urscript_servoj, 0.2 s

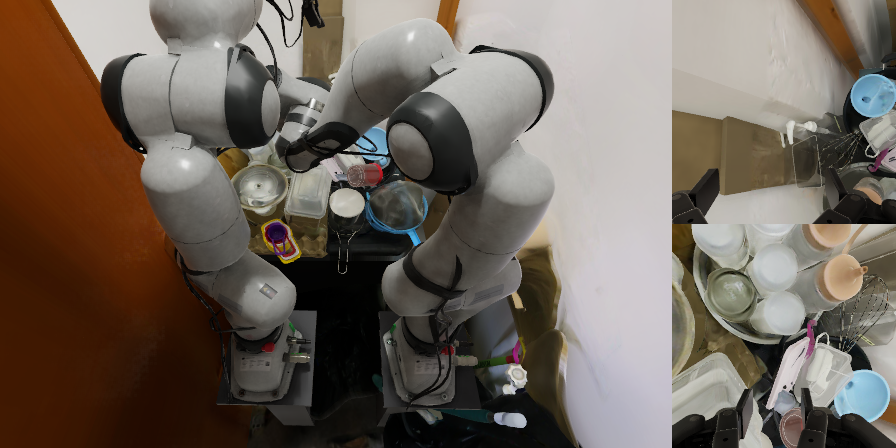R joints 13 -3 26 -133 -39 143 14, 492 112 293, 51 -11 -86, 68 -56 47, 44. L joints -34 0 26 -95 -15 130 88, 688 65 574, 53 -29 -80, -84 -8 -53, 89. Camera -309 -5 959, 60 3 -80, 2 -100 -2
servoj([0.2268, -0.0545, 0.4493, -2.3151, -0.6813, 2.4941, 0.2431]) # right
rq_move(129) # right
servoj([-0.5949, -0.0048, 0.4601, -1.6667, -0.2606, 2.2619, 1.5341]) # left
rq_move(1) # left

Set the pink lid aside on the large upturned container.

servoj([0.2626, 0.2341, 0.4782, -1.9385, -0.6940, 2.1070, 0.6322]) # right
rq_move(131) # right
rq_move(0) # left
